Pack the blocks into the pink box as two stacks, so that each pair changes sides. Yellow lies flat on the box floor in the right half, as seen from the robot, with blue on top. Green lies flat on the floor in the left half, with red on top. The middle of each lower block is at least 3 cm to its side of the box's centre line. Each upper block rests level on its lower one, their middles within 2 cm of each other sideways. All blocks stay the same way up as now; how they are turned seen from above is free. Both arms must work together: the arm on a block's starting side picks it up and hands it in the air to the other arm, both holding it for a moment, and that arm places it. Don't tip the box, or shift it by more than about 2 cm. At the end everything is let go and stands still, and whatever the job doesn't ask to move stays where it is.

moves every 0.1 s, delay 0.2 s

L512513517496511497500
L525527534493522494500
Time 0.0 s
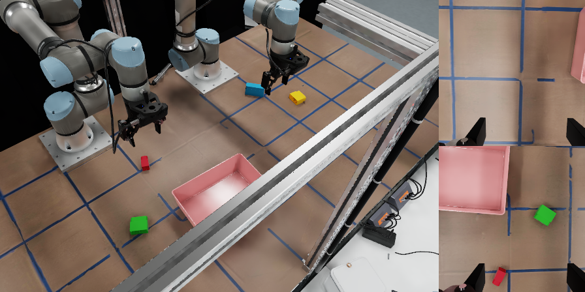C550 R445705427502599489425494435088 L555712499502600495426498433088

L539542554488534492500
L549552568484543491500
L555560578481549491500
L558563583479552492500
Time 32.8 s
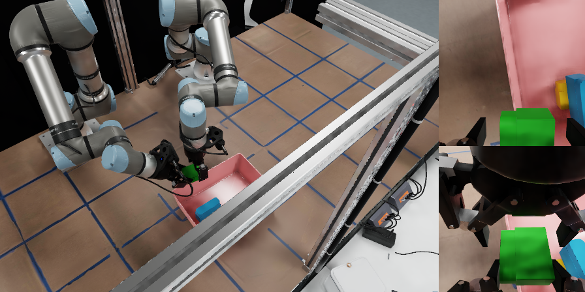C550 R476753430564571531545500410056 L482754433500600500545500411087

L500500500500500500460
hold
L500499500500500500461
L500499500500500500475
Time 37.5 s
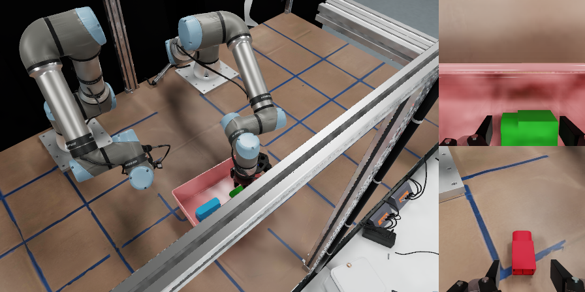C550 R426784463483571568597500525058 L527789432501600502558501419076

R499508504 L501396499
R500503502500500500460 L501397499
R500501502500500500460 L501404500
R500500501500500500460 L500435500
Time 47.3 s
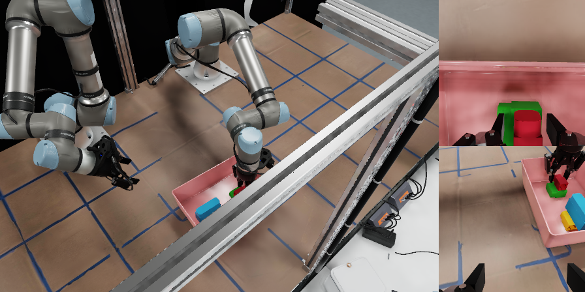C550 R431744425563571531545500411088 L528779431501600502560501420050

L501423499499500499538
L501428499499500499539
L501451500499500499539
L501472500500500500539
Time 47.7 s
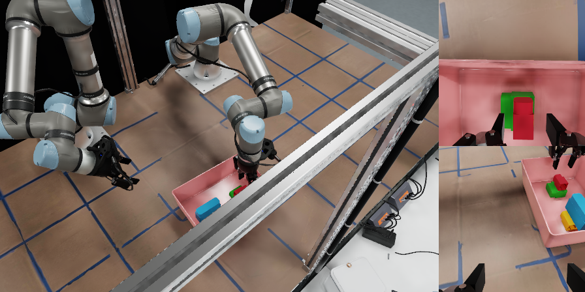C550 R431744425563571531545500411088 L528762430501600502560501420049

L501486500500500500526
L501493500500500500512
L501495499
L501496499
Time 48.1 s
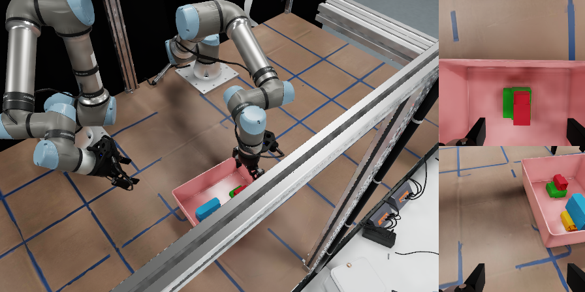C550 R431744425563571531545500411088 L528756431501600502560501420087

L501497499
L501498500
L500498500
hold
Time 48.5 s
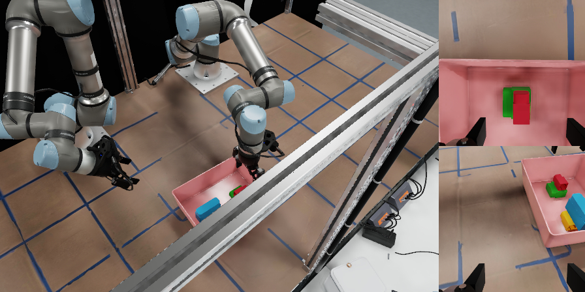C550 R431744425563571531545500411088 L528756430501600502560501420087

hold
hold
hold
hold
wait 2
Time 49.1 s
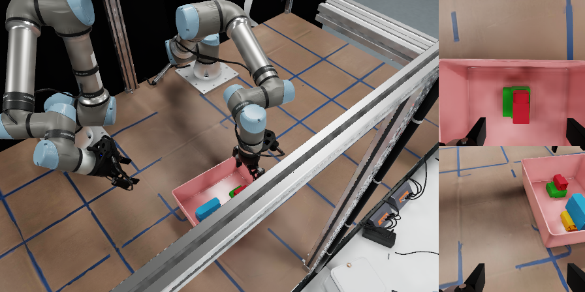C550 R431744425563571531545500411088 L528755430501600502560500420087

hold
hold
hold
hold
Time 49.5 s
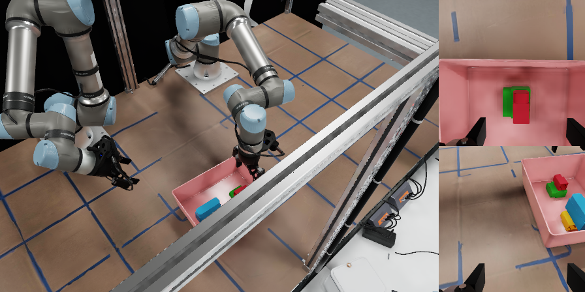C550 R431744425563571531545500411088 L528755430501600502560500420087

hold
hold
hold
hold
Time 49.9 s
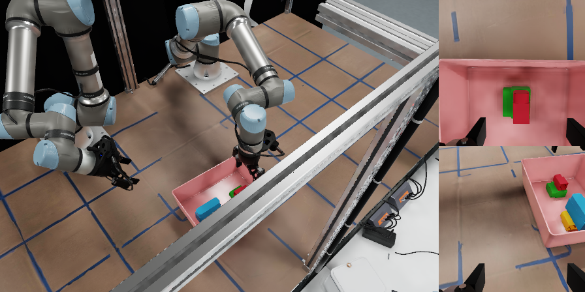C550 R431744425563571531545500411088 L528755430501600502560500420087

done
